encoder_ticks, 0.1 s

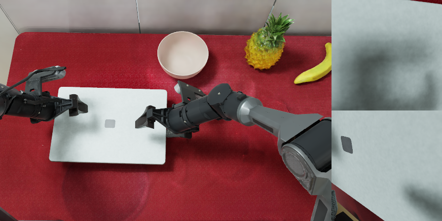R joints 35 116 -63 68 37 -23, 282 40 94, -2 70 -72, 1 -72 -70, 100. L joints 16 104 -49 -48 41 48, 330 272 85, 24 -42 -88, 0 -90 43, 100. Camera -10 11 961, 37 0 -93, 1 -100 0
2443,3368,1327,2824,2473,1785,100,2225,3236,1492,1500,2512,2595,100

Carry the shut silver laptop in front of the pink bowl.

2392,3335,1401,2852,2540,1688,100,2142,3221,1523,1473,2483,2543,100
